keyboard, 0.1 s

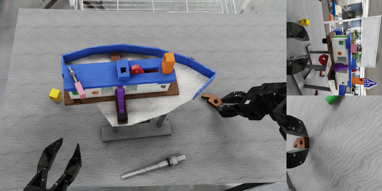R 313 851 355, -40 87 30, -62 -1 -79, 28. L -118 725 185, 30 14 94, 95 0 -31, 36. Camera 867, 8 91 40, 100 -8 0

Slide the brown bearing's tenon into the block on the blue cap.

R> r9 s1 x28
